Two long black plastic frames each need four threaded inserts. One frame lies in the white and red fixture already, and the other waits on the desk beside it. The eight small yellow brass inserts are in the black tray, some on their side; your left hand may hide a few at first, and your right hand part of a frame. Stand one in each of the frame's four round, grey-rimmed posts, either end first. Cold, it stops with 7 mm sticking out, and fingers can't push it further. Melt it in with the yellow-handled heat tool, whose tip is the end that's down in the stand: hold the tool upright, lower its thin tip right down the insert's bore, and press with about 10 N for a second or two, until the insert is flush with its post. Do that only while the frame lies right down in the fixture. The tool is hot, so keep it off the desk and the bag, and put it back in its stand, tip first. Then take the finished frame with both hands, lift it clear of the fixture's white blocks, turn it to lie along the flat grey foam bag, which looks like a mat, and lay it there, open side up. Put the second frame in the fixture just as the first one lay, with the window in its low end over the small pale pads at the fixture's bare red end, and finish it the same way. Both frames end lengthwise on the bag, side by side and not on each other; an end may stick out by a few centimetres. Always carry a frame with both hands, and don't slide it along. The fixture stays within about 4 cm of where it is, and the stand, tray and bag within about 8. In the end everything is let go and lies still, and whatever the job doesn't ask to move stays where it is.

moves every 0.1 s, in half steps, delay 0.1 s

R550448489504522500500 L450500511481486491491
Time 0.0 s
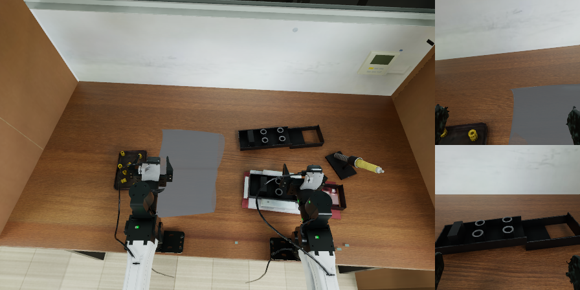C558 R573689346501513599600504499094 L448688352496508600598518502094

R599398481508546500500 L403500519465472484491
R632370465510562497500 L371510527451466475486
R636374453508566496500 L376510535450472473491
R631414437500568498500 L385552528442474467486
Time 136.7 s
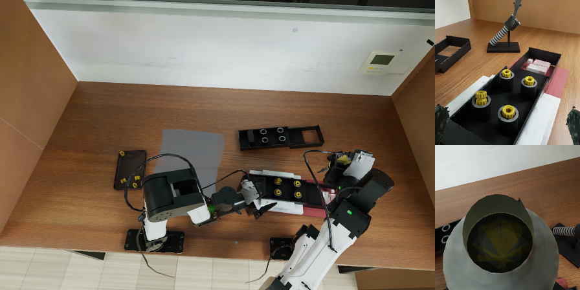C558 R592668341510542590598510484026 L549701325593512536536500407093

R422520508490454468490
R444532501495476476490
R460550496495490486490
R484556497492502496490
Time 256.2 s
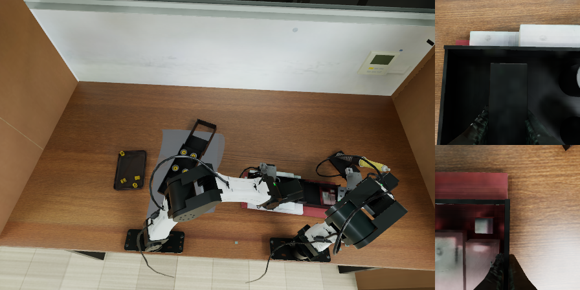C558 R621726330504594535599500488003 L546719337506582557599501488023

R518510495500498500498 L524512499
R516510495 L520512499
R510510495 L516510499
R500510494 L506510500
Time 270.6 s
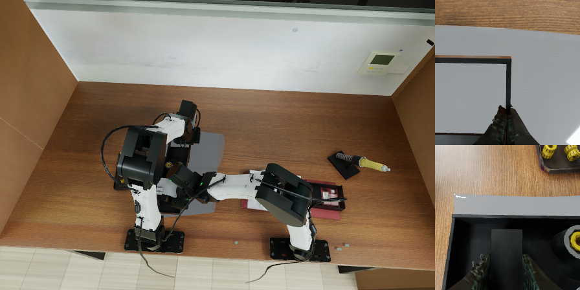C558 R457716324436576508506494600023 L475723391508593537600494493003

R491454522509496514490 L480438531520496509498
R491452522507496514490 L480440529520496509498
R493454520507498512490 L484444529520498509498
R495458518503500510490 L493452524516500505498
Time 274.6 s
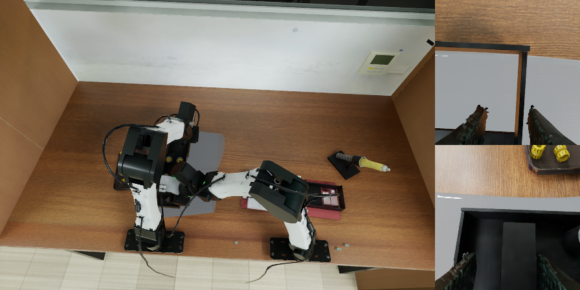C558 R456720329432572510505492600045 L472724396504589546600499495034

R500480500 L500482498
R500460500 L500460498
R498442500 L502434508
R488416505502502506500 L505406524512500497500
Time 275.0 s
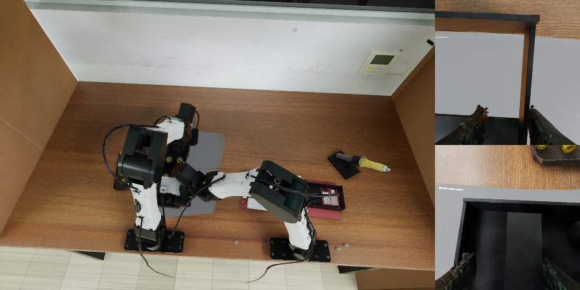C558 R458721328435576508504493600045 L471726391502593538600500495034

R484402507503502510500 L508384536520500497500
R478390509505502514500 L508378536520500497500
R477386511507500516500 L508382532518500497500
R476388509507500516500 L508386530518500495500
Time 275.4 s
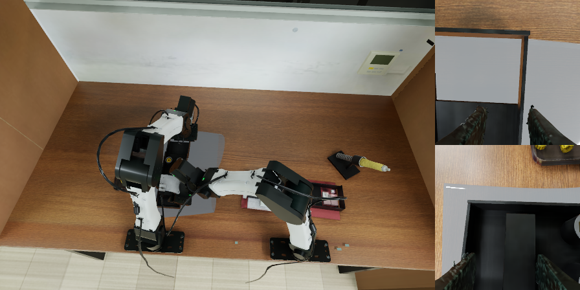C558 R459715328437577507504494600045 L471715393501592538600501495034

R478406509505502516500 L507408528518500495500
R480422509505502516500 L507426526518502495500
R484436507505502514500 L507444522516502497500
R486440507505502512500 L507450518514502497500
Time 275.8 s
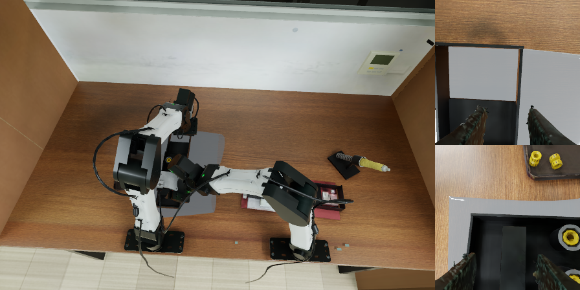C558 R458710328436576508504493600045 L472710394502592540600500495034

R486440507505502512500 L507450520514502497500
R486440507505502512500 L507450520514502497500
R486446507505502512500 L507456516514502497500
R492466504502502508500 L505470510508502498500
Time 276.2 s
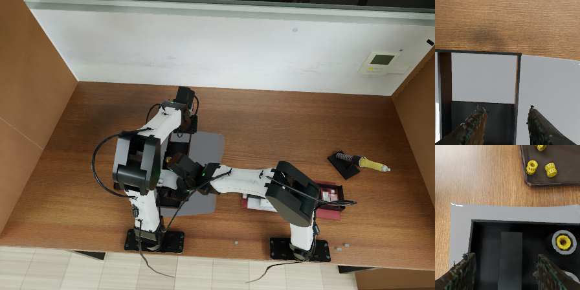C558 R456704329433573509504491600045 L472705396502590544600500495034

R498490502 L504488504
hold
R500504500 L502504498
R500504500 L502506498
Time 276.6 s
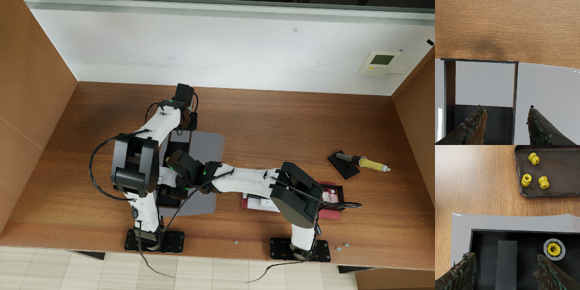C558 R456702329432572510505491599045 L472703396503589546600499495034

R500504500 L502504498
R500504500 L502504498
R500504502 L502504498
R500504502 L502504500
R500504500 L502504500
R500504500
R500504500
R546498536504516500500 L460514468485516511500
R590490569510534501500 L421524436469532522500
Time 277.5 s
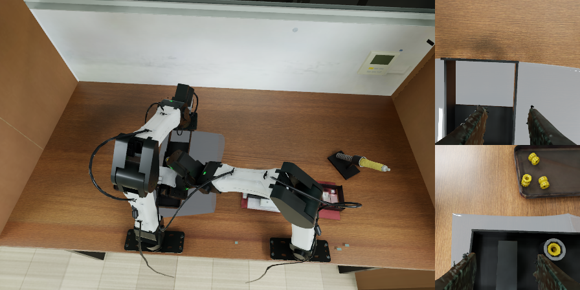C558 R456702329431572510505491599045 L471704395502590543600500493034

R629484591514548503500 L388528418459544528500
R648478610516558505500 L381524412459554528500
R658484602516560503500 L385526406459560528500
R663494588514560501500 L387530402457564528500
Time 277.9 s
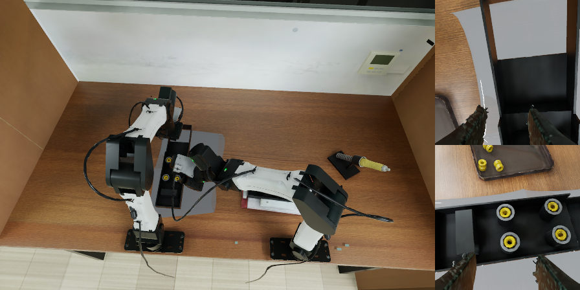C558 R473698341433568529527485595045 L454707382496598522597509476034

R668496575514560501500 L384534398454564530500
R672494569516560501500 L378534396452564533500
R677494557516560501521 L374532394450564535500
R679494545514562501521 L370532393448564537500
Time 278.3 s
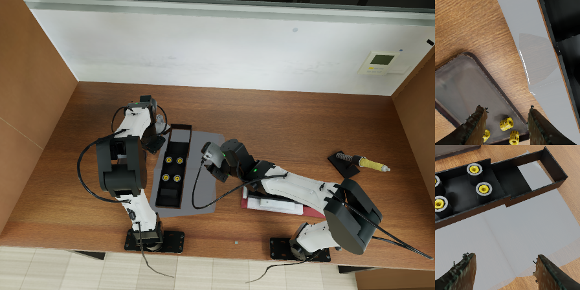C558 R501693354445561557557478579056 L433713365485599498582511444034

R680496533514562501534 L370530391448564537500
R682496524514562501525 L370528391448564535500
R685498510514564501516 L401536417459550528500
R684500498512564501504 L435546441469538522500
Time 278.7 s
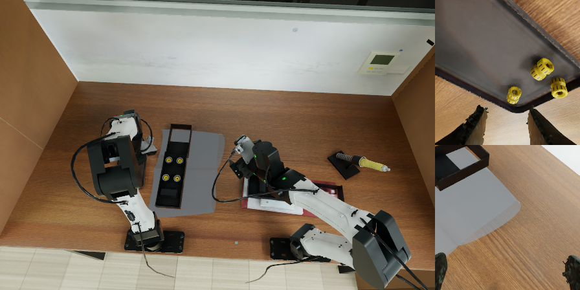C558 R525688359461554575577475558090 L415717352470594483565507424034

R681504484512564501500 L468534462479524513500
R679506477512566503500 L484522469482512507500
R676506465512566503500 L491516474486506503500
R674506455510568503500 L495516476490502503500
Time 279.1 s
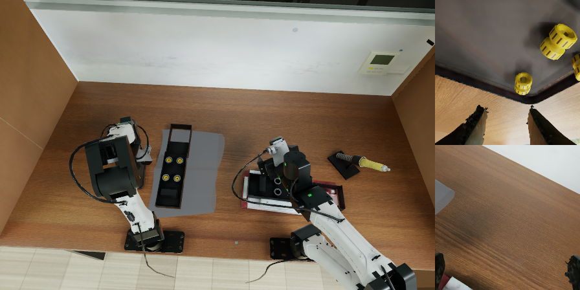C558 R557683356491543590594474522093 L410720348461590481553505416034

R667506445510568503500 L497518478490500503500
R663504439512568505500 L497518478490498503500
R656502428512570505500 L497514482492498500500
R648500420512570507500 L497510488
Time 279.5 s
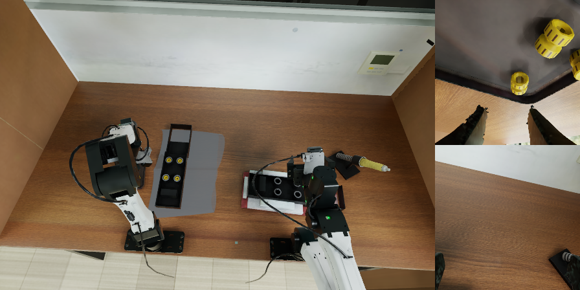C558 R585677345526532591595477481093 L409722346461589478553503415034

R636494413517568509500 L500504494
R627492407517568511500
R615490402519568511500
R607484398521566511500
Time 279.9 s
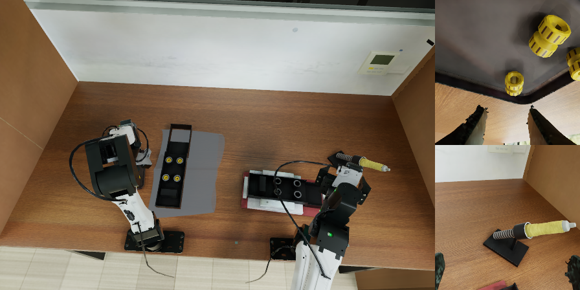C558 R609673328564524573577484438093 L409722346461589477553502415034

R601484395523570513500
R596488393525570515500
R559492435519544511500
R529500472510520507500
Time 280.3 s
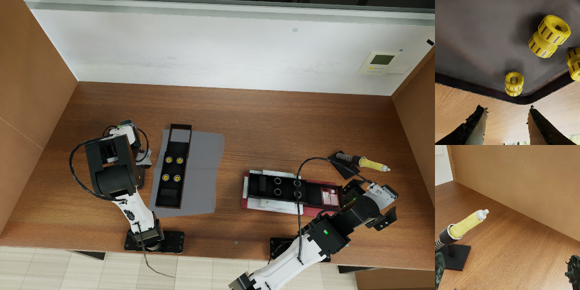C558 R624671311586522547549494413093 L409722346461589477553502415034

R506502498506502504500
R504500500
R504500500
R506500500
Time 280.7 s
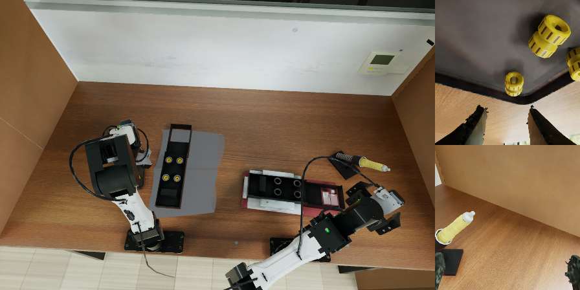C558 R626671310587522544546499411093 L409722346461589477553502415034

R506500500
R504504498
R502504498
hold
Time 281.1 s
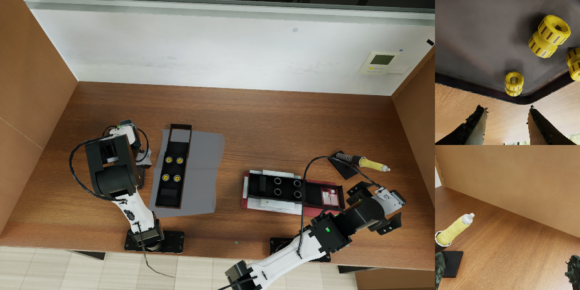C558 R626671310587522544545499411093 L409722346461589477553502415034

hold
hold
L502518498496500498500
L506534494492500494500
L506544496490500495500
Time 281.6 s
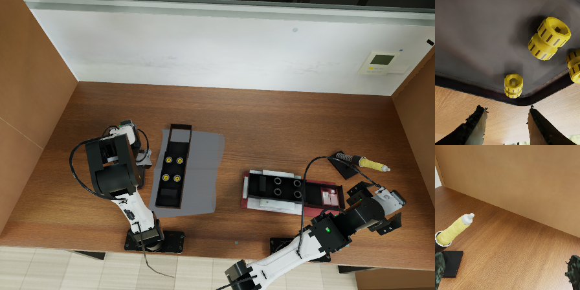C558 R626671310587522544545499411093 L409724345461589475553500415034

L504544498490500495500
L502528502
L502514504
L500502506
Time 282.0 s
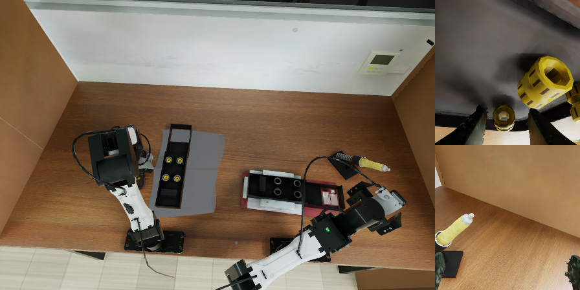C558 R626671310587522544545499411093 L409730344463588470553494416034

L500502506
L500502506504500500466
L500502506504500500466
L502502502500500498487
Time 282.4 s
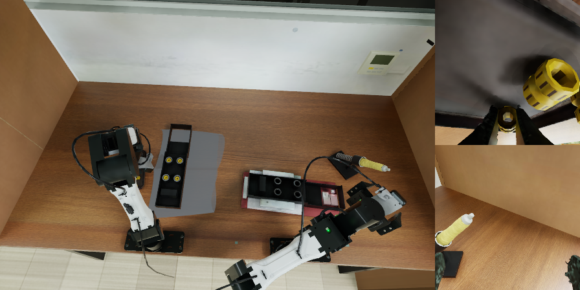C558 R626671310587522544545499411093 L409730345463588471553495416015

L502502502500500498487
L502502502500500498487
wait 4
L498474508502500500490
L497446516506500502490
L497438512506500502490
L495436510508500504490
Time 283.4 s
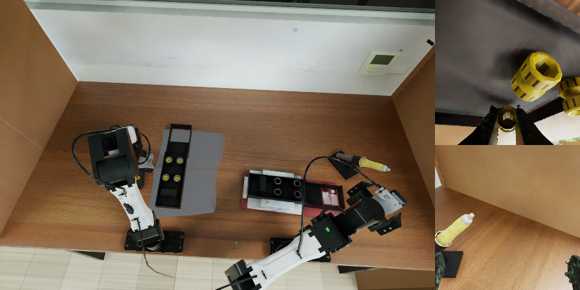C558 R626671310587522544545499411093 L410727344465588468553491416015

L522434509512502499490
L549430511516502493490
L591426515523502485490
L625426517529502476490
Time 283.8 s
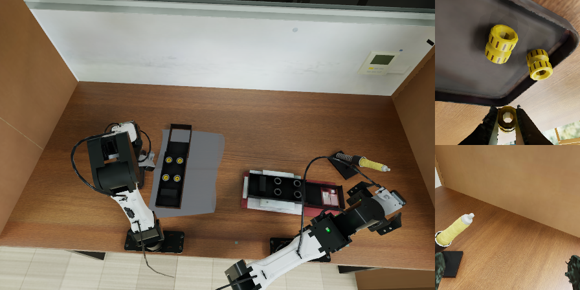C558 R626671310587522544545499411093 L417720342469590468551488415015

L645430518532500470490
L655436514532498466490
L659442508530496464490
L663444505530496460490
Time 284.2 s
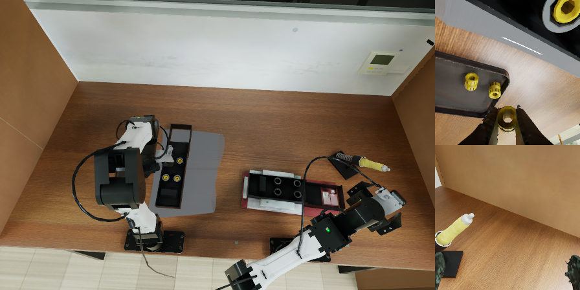C558 R626671310587522544545499411093 L441711343483597481545490411015

L664444501528494458490
L666446499526494459490
L668448497524494457490
L668450497524492457490
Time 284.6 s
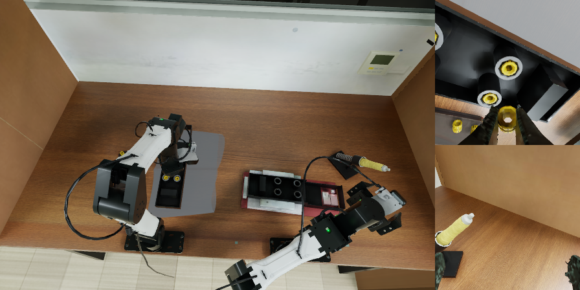C558 R626671310587522544545499411093 L464707342499599490540491409015

L670450497524492455490
L670450495522492455490
L668452493520494455490
L666452491518494455490
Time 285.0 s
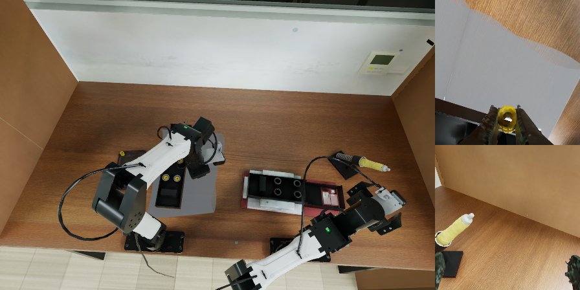C558 R626671310587522544545499411093 L495704341522597502535493407015

L664454491518494457490
L664458491516494457490
L664464491514494459490
L662466491514496459490
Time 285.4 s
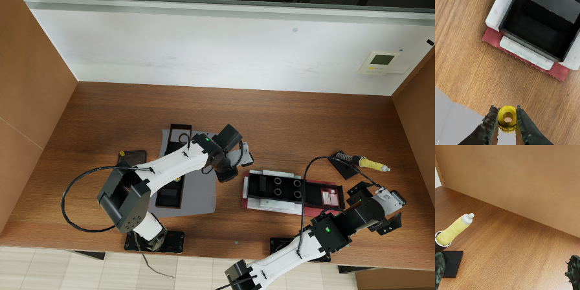C558 R626671310587522544545499411093 L523701340545589511532496405015

L664464493514496459490
L662462497516496459490
L658470498516496461490
L654480498516496463490
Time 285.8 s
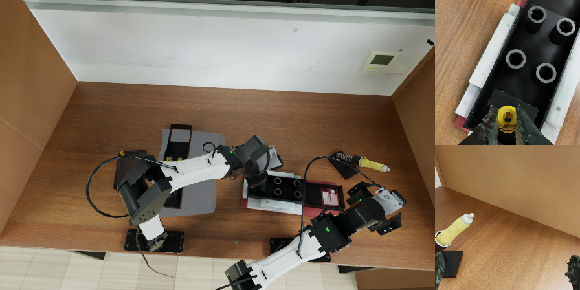C558 R626671310587522544545499411093 L548699338563576516528497404015

L630506495513496471490
L606526494509494480490
L570534498507494490490
L548528503506492494490
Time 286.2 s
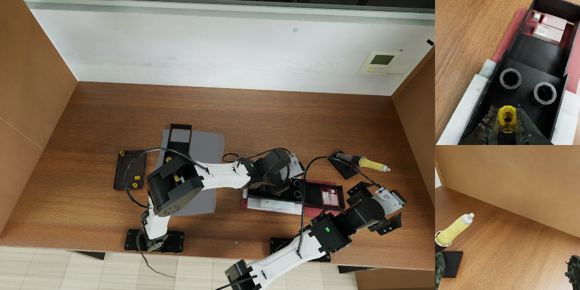C558 R626671310587522544545499411093 L570708336573566517525498403015

L530500508506492494490
L523476511508494492490
L519462511507494490490
L519460511507496490490
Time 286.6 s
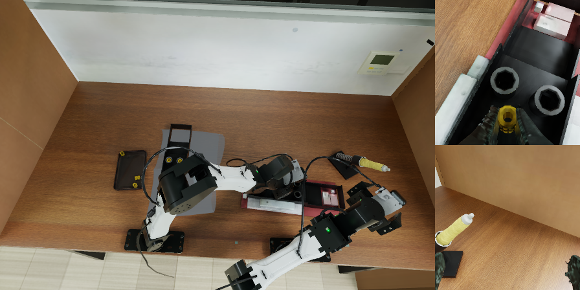C558 R626671310587522544545499411093 L572712336572567518526498404015

L517464509506496492490
L517464509506496492490
L512468507506496494490
L506478504504496496490
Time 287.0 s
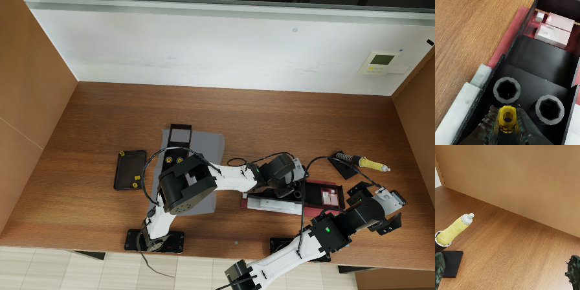C558 R626671310587522544545499411093 L574710337574565520527498404015

L504484502
L502486502
L502486500
L502488500
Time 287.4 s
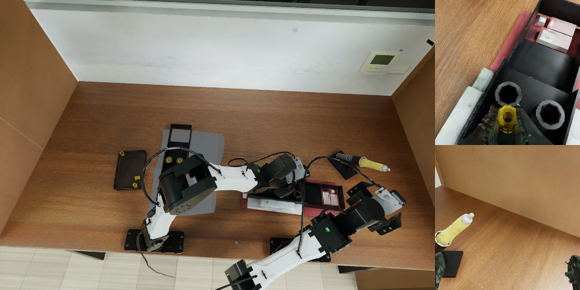C558 R626671310587522544545499411093 L574709337573564522529499404015

L502488500
L502488500
L500490500
L500492498
L500494498
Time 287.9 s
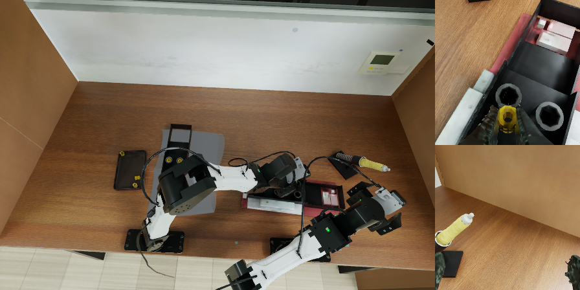C558 R626671310587522544545499411093 L574708337574563522529499404015

hold
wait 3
L502508502
L506514506
L504514506
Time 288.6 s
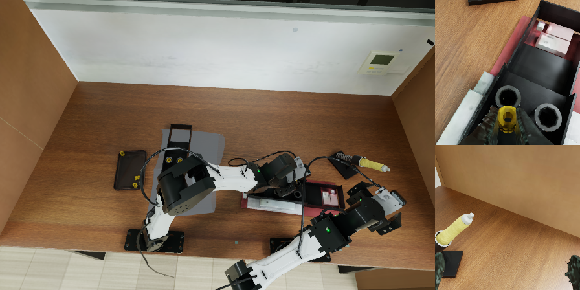C558 R626671310587522544545499411093 L575707337575563522529499404015

L504516506
L500522504
L500522504
L498524504
L498524504
L498524504
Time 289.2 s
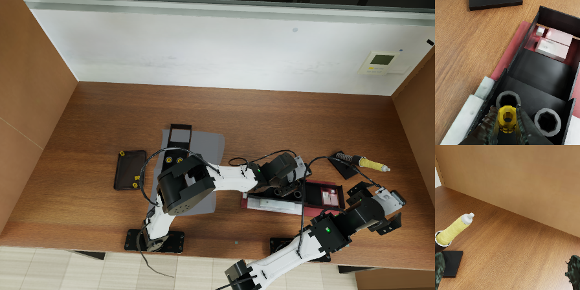C558 R626671310587522544545499411093 L575706337575562522529500404014

L498524504
L498518502
L498508502
L500502500
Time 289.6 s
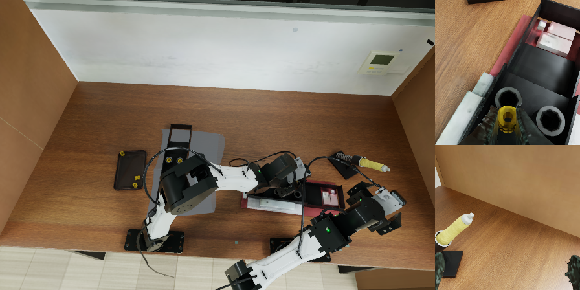C558 R626671310587522544545499411093 L575709337574563522529499404015

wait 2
L512506505502502496490
L524510509503502490490
L526518507503502490490
L518524503502502494490
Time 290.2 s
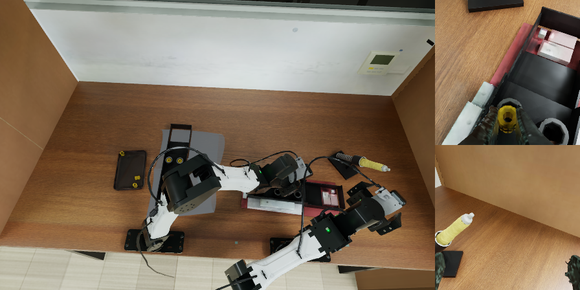C558 R626671310587522544545499411093 L579710339577559523529500404015

L510522499
L504518498
L502514496
L500514496498502502490
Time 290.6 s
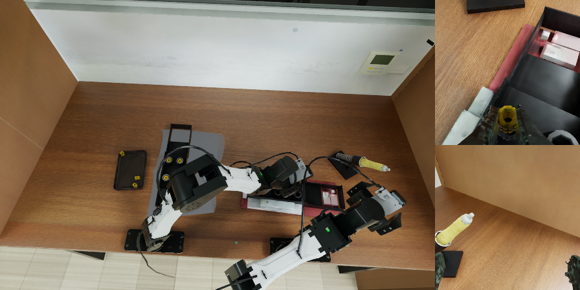C558 R626671310587522544545499411093 L580713339578558524529500404015

L498512496
L498510496
L500508496
L502508496
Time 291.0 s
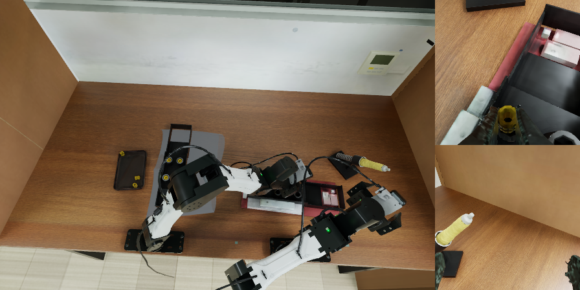C558 R626671310587522544545499411093 L580714339578558524529500404015

L502514496
L500518496
L498518496
L496518496
L496518494
